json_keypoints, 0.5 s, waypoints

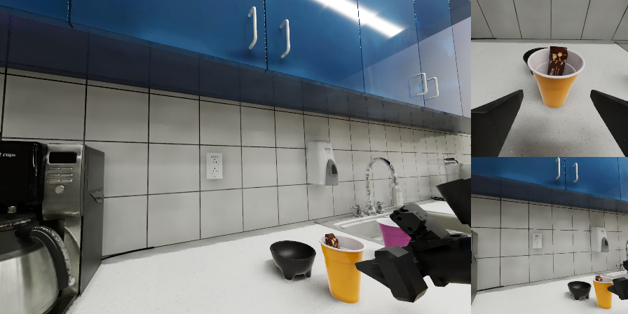R 292 27 103, 91 9 -39, 9 -100 -1, 86. Camera 51 407 286, 93 -35 8, -35 -94 -2
{"arm": {"points": [182.6, 16.6, 150.6, 287.3, 80.2, 103.7, 297.3, -25.3, 102.8]}}

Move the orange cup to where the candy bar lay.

{"arm": {"points": [174.2, 16.1, 217.9, 273.2, 78.5, 158.7, 282.5, -26.8, 157.8]}}
